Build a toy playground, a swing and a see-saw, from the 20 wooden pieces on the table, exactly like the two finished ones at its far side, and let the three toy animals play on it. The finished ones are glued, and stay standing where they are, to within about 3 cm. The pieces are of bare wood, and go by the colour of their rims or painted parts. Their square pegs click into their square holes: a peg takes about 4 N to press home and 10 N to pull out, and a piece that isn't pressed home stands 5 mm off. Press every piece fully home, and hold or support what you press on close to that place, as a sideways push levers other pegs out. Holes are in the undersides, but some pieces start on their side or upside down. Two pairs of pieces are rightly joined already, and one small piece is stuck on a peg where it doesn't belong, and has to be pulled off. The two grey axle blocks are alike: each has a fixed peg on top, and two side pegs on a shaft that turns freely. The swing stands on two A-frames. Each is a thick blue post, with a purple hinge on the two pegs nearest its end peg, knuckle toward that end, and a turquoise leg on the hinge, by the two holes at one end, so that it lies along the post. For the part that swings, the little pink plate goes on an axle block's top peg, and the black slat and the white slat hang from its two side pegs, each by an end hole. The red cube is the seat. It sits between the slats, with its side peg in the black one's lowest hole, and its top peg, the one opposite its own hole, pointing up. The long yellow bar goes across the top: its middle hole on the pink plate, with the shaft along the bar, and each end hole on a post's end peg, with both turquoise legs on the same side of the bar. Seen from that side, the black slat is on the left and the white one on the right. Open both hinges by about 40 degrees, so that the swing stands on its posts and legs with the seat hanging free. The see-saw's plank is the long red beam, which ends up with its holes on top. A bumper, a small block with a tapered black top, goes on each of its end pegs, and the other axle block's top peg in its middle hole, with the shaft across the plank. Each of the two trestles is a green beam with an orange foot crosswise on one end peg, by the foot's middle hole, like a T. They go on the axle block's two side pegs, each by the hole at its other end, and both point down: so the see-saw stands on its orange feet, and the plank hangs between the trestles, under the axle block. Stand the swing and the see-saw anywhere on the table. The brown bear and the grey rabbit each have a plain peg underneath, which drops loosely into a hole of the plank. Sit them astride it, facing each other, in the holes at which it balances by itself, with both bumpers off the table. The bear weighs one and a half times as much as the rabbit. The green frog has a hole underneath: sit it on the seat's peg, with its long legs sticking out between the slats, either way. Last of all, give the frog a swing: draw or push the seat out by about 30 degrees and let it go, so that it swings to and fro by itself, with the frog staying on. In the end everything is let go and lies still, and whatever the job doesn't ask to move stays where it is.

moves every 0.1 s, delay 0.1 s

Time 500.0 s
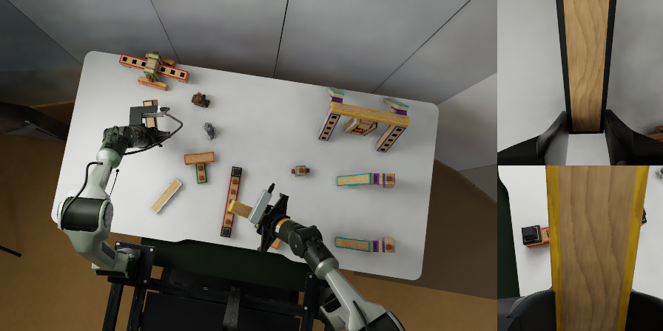C584 R506786245454586524538495592031 L425810307515597517598483508031

L536483483494489486490
L533486482493491488490
L534486479492491487490
L535485477491491486490
L532487478491491487490
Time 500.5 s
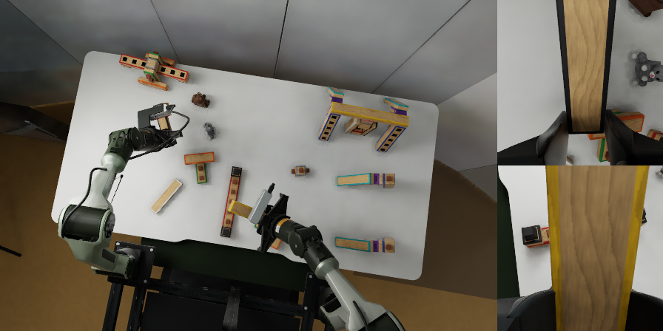C584 R506786245454586524538495592031 L440803302531594514591467524031

L533486476490491487490
L534486474489492487490
L530488476490493488490
L531487474488493488490
L533487472487493487490
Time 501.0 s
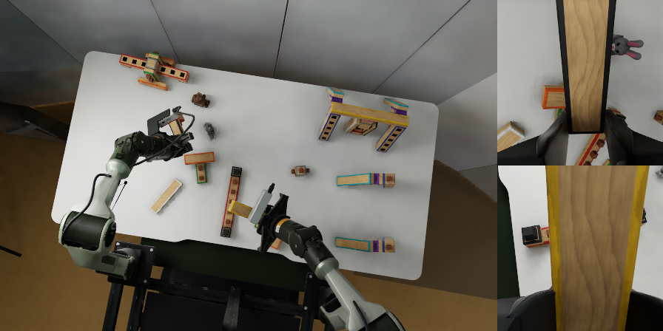C584 R506786245454586524538495592031 L453798294545589507581456537031

L528488473488494489490
L529488471486494488490
L530487469485494488490
L526488473487495490490
L527487471485495489490
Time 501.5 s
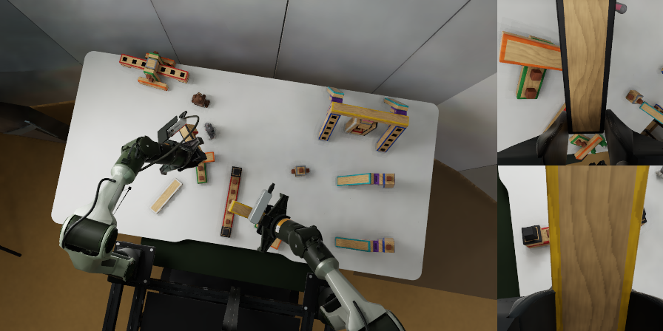C584 R506786245454586524538495592031 L465794285558582498570451552031

L528487468484494488490
L522489473486496490490
L523488470484496490490
L525486468482495489490
L519489473486496492490
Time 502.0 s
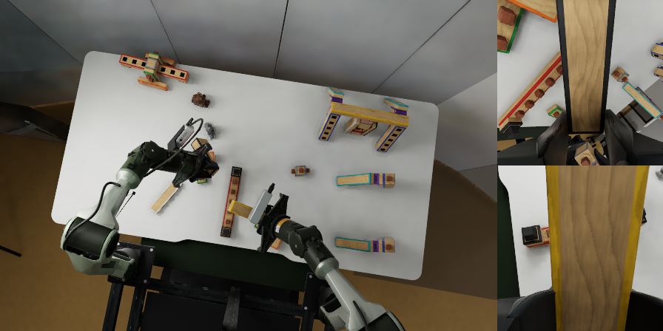C584 R506786245454586524538495592031 L475790276568572489560453565031

L520488471484496491490
L521487469482496491490
L524486465478495489490
L524485463476495489490
L523485464475495489490
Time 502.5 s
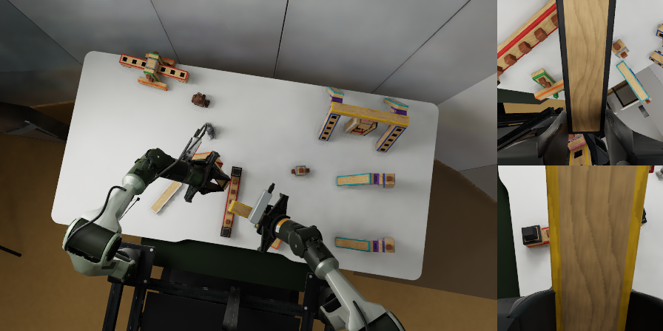C584 R506786245454586524538495592031 L484786265577560479549464579031

L521486466475495490490
L514490475482497493490
L512493477483497495490
L511495479483497495490
L511495478482498495490
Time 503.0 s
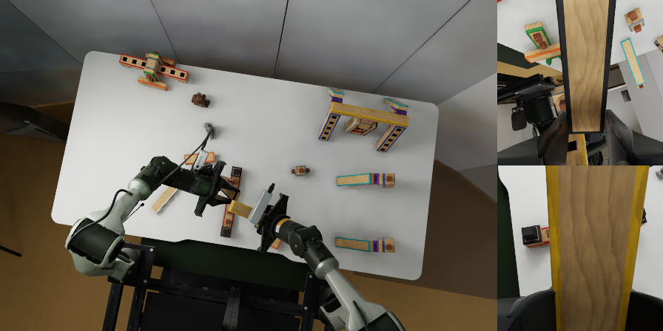C584 R506786245454586524538495592031 L491782257583548473542477588031

L507496483486499496490
L506497485489499497490
L506499486491499498490
L506500486491499498490
L506501487491500498490
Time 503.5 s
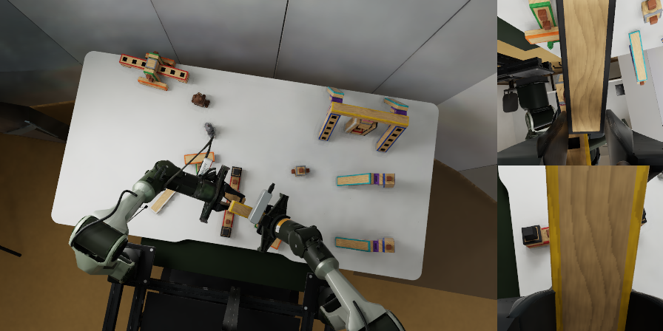C584 R506786245454586524538495592031 L494781253586542470538486591031

L506501488491500498490
L506501487491500498490
L504500488492500498490
L502499490494500498490
L500498492495500498490
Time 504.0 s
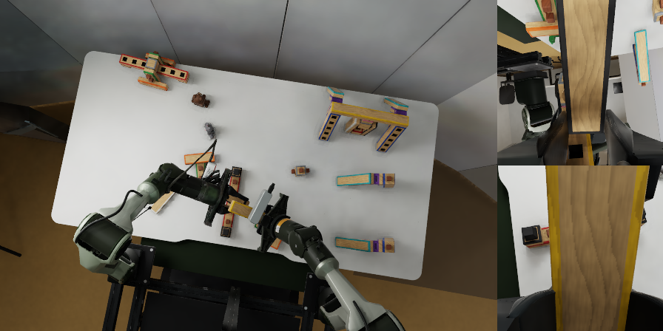C584 R506786245454586524538495592031 L497782251587539469537492593031

L500498493496501499490
L499498492496501499490
L499498492496501499490
L499499494497501499490
L500499496
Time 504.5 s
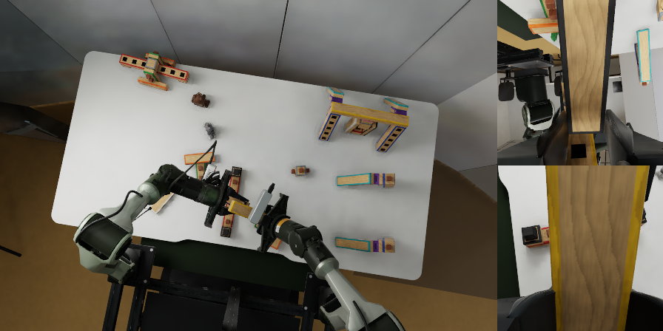C584 R506786245454586524538495592031 L497782249587537468537494593031

hold
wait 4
L502502499
L503503497499501500490
L505505495
L505504496
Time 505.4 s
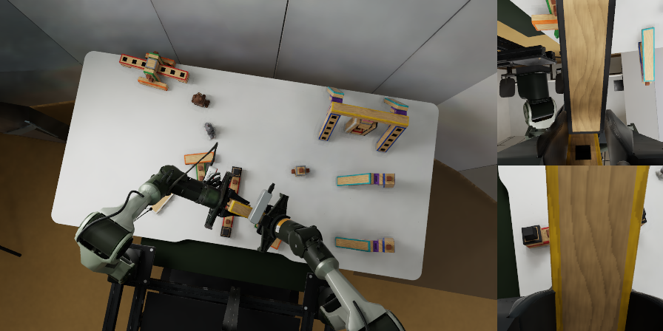C584 R506786245454586524538495592031 L498782248587536467537496593031

L505503497
L503502499
L501502501
L500502502
L500502502
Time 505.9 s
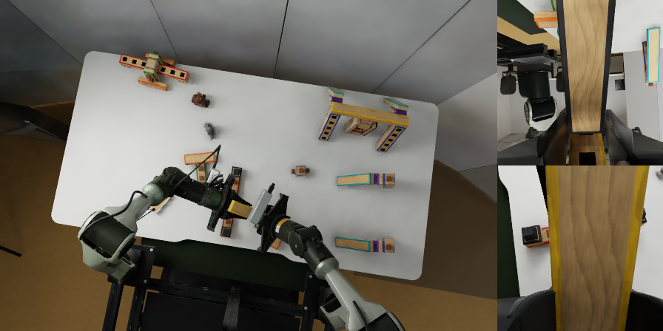C584 R506786245454586524538495592031 L499782247587535465538497593031

L500502502
L500501502
hold
hold
hold
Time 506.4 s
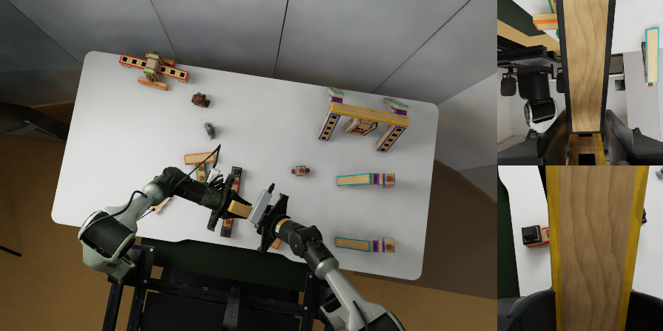C584 R506786245454586524538495592031 L499783247587536466538496593031

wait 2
L501500499
L502501499
L502501499
L502501499
L502501499
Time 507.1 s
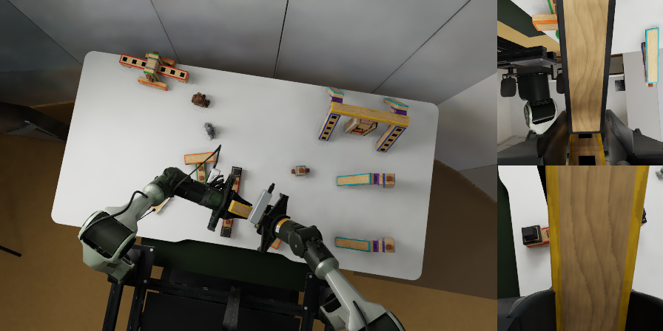C584 R506786245454586524538495592031 L499783247587536466538496592031

L502501499
L502502499
L502502500
L502502500
L502501500
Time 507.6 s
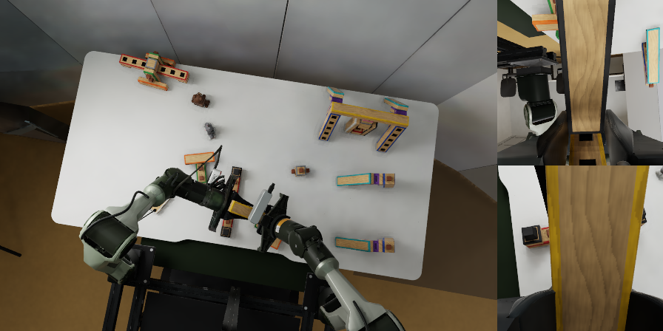C584 R506786245454586524538495592031 L500784246587536466538496592031

L502501499
L503502499
L503502499
L502501499
hold
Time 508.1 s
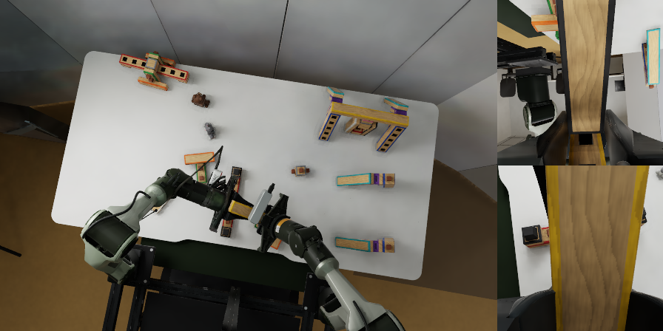C584 R506787245454586524538495592031 L501784246587536466538496593031

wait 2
R499498502 L502502498
R497496504501501501490 L503503497
R495494506502501502490 L504504496500501501490
R494492508503501502490 L505506495
R494492508503501502490 L504505495
R494492508503501502490 L503504496
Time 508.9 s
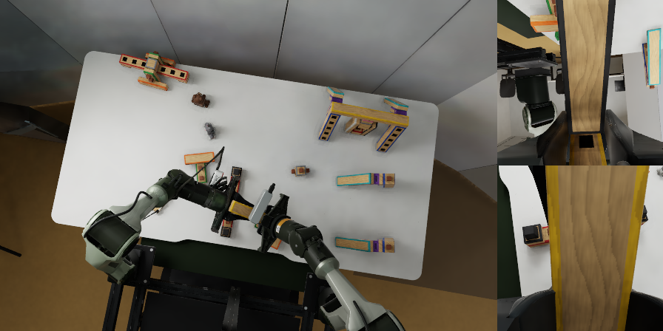C584 R506787245455586523539496592031 L502785246587536466537496593031

R494492508504501502490 L502503497
R494492509504501502490 L501503497
R496494507503500501490 L501502498
R497496505 L501501499
R499498503502499500490 L500500500500500500490
R500500502 L499499501
R500500502501499500490 L499499501
hold
R499499502
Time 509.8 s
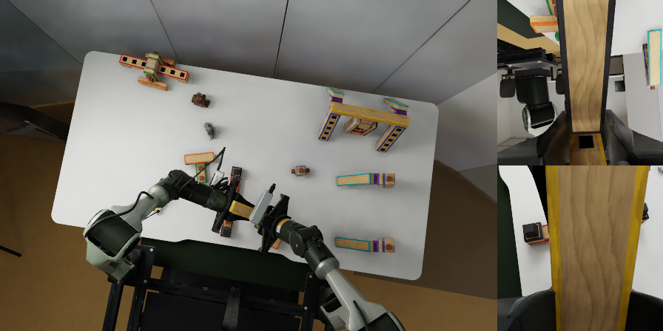C584 R507787245455586523538496592031 L502785246587537466538496593031

R498498502
R498498502
R498498502
R498498502
R498499502
R499499502
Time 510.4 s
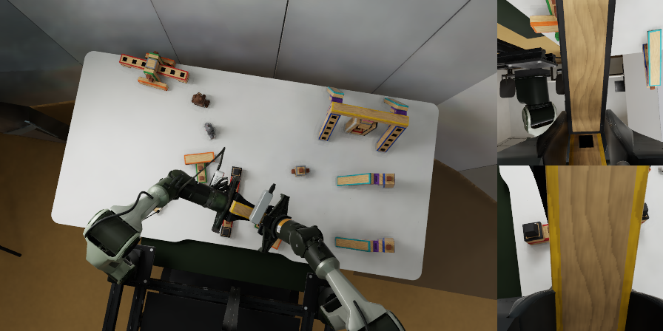C584 R507787245455586523538496592031 L502785246587537466538496593031

R499499502
R499499502
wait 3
R496495505502501501490 L501501498
R494492507503502502490 L502503497499500501490
R493490509503502503490 L502504495
R494491508503502502490 L502504495
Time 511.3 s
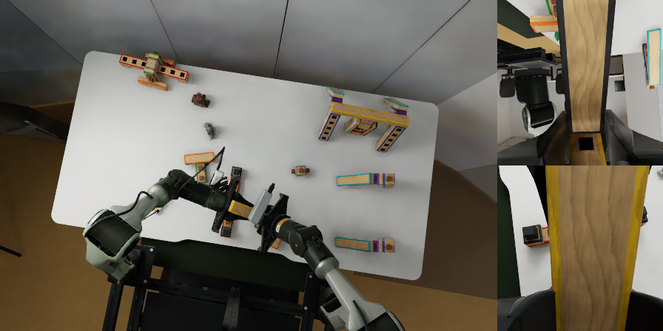C584 R506787245454586523538495592031 L502785246587536467537496593031

R496492507503502502490 L502504495
R496492507503502502490 L502504495
R496492507503501502490 L502504495
R496492507503501502490 L502504495
R496492507503501502490 L502504495
R496492507503502502490 L502504495
R496492507503502502490 L502504496
R496492507503502502490 L501504495
R497494505502501501490 L501503497
R499496503 L501502497499499500490
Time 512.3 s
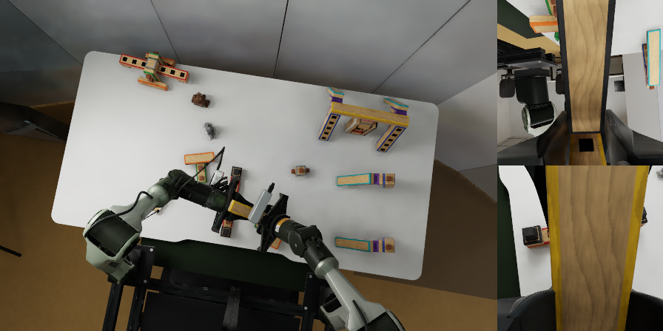C584 R506787245454586523538495592031 L502785246587536467537496593031

R500499502501500500490 L501501498
R502501500 L500500499
R503502498500500499490 L500499500
R503502498
R503502498
R503502498
R503502498
R503502498
R503502498
R503502498
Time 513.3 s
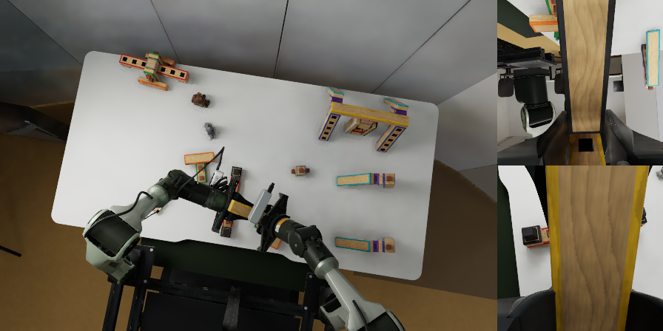C584 R506787245454586524538495592031 L502785246587536467537497593031

R503502498
R502502498
R502502498
R502502499
R502502499
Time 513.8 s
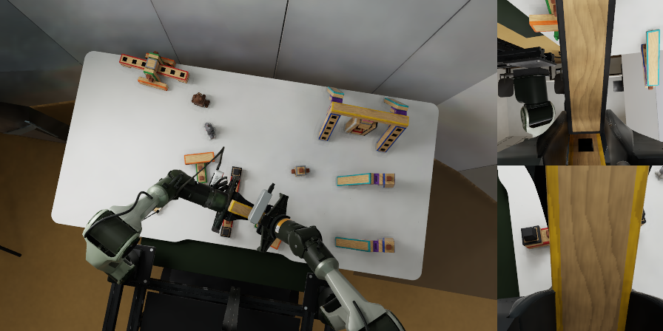C584 R506786245454586524539494592031 L502785246587536467537496593031

R502502499
R502502499
R501502499
R501502498
R501501499
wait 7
L500500500500499500519
L500500500500499500519
L500500500500499500516
hold
R499501498
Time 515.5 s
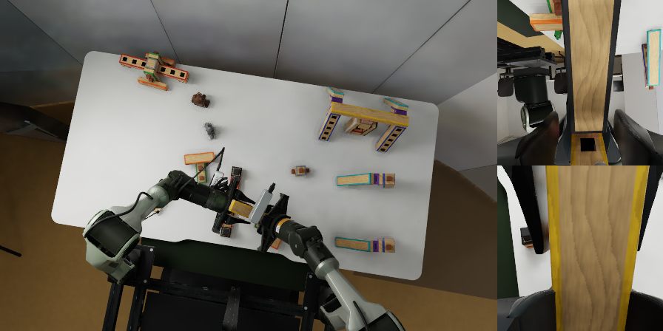C584 R506786245455586524539494592031 L502785245587536467536497593049

R499501498
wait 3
R500501501496504501490 L488496505501501500500
R500501504493509503490 L476492509
R500500506489514505490 L469495507508505502500
R500501508487518507490 L467500500514509504500
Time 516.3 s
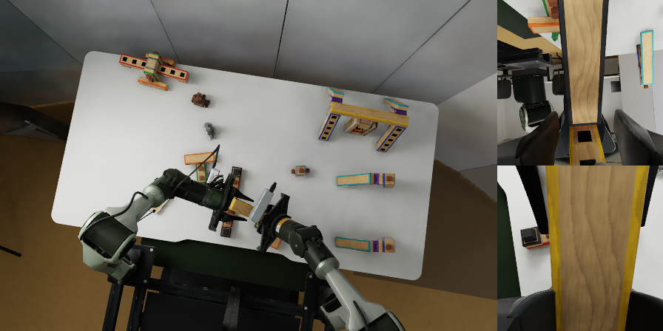C584 R507786246455586524545499589031 L497783249587538470535494593049

R499501509485520508490 L472506495518513506500
R498501509485521508490 L475511494520514507500
R498501510484521508490 L477515498522514507500
R498501510484521508490 L478516501523513507500
R498501509484520508490 L478516503523513507500
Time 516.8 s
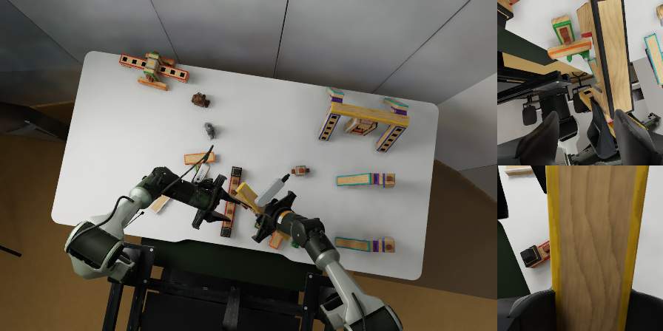C584 R507786250453586522565517574031 L488786248580551467550476584049

R498500509484520508490 L477516503522513508500
R498500509484520508490 L476516505522514508500
R498500509484520508490 L476516506522514508500
R499501509484520508490 L475516508522515508500
R499501509484520508490 L475516509522515509500
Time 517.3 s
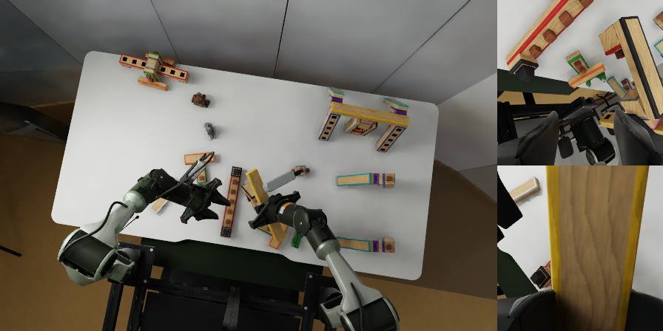C584 R507786254451585519580535548031 L480791250569566471565460564049

R499500510484520509490 L474516510521515509500
R498500510484520509490 L474516511521515509500
R498500510484520509490 L473515511520516509500
R498500510484520509490 L473515512520517510500
R498500509483520509490 L472515513520517510500
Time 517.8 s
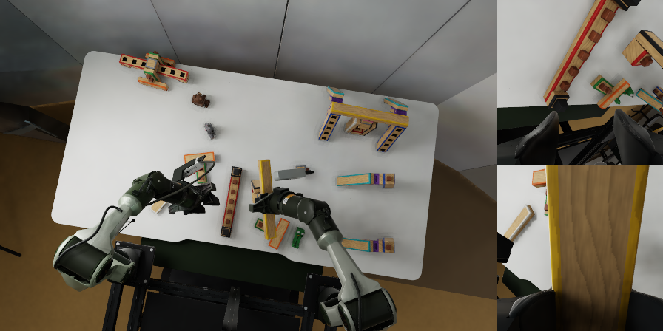C584 R508787259448584517585551513031 L469797254555581480581454535049

R498499509483519509490 L472515513520517510500
R499499510483519509490 L472514514519518510500
R499499510483519509490 L472514514519518511500
R499499510483519510490 L471514514518519511500
R499499510483519510490 L471514513517519511500
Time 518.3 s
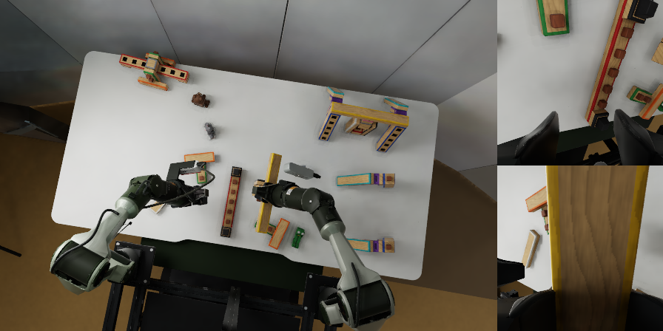C584 R508786263444582516580558483031 L460801257542590488591459507049

R499499510483518510490 L471513514516520511500
R499499511482518510490 L472513514516520512500
R499499511482518510490 L472513513515521512500
R500499511482519510490 L472513512514521512500
R500498511483518510490 L473512511513522511500
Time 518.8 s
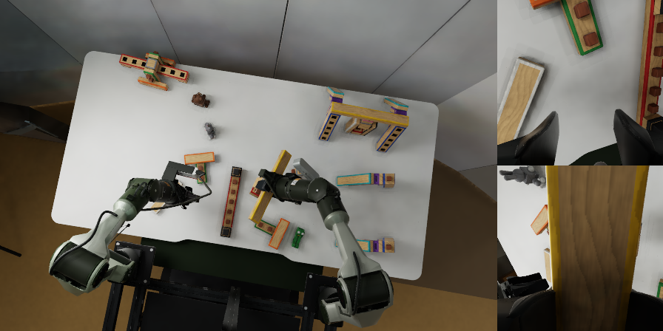C584 R509786268440579514565558451031 L450806261527596497593473476049

R500498511483518510490 L473512511512522511500
R499498508487512508490 L481508509509516508500
R499498507488511508490 L483508508508515508500
R499498506488510508490 L484509507507515507500
R499498506488511508490 L484509507506515507500
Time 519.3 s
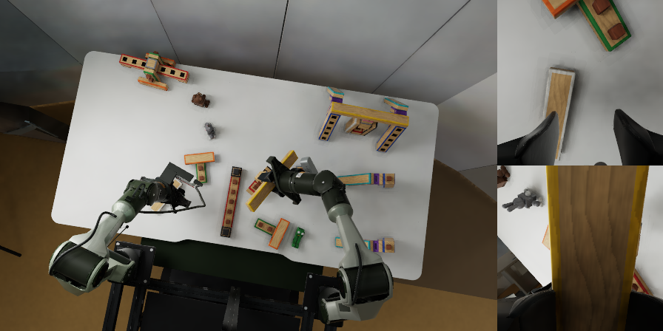C584 R511786272436575514546552428031 L442810264515599504587489451049

R499498505490509507490 L487510506505513506500
R498498504492507506490 L490511505503510505500
R498498503494505505490 L492512505503508504500
R498498503494504505490 L493511505502507504500
R498498503494504505490 L493511504502507504500
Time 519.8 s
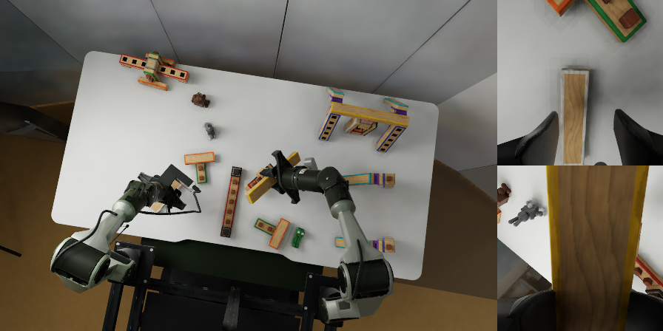C584 R512786274434574515536548420031 L439812265512599507581495441049

R497499502494503505490 L494510504502506504500
R497499501495502504490 L495508503502505503500
R497499500496501504490 L496505503501503502500
R497498499497500503490 L497503502
R497498499498500503490 L498503502
